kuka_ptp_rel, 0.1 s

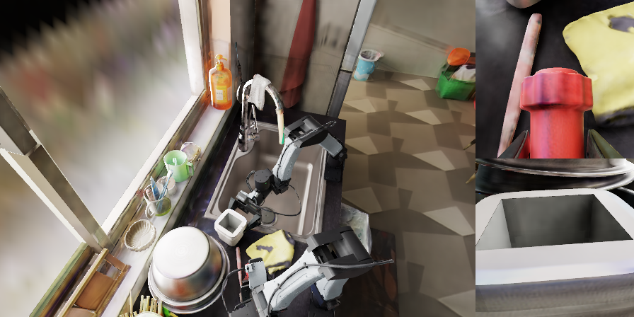R joints 47 133 58 67 -21 -2, 334 138 59, 38 92 -14, 92 -38 -1, 89. L joints 35 91 35 -41 49 97, 230 307 34, 38 -66 -65, -86 -50 1, 35. Camera 184 642 982, 19 -65 -74, -96 -28 0

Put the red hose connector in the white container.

R: GRIP(48.9)
L: PTP_REL {A1 -0.83, A2 -3.52, A3 -0.02, A4 -0.80, A5 -0.99, A6 -3.32}
L: GRIP(0.0)
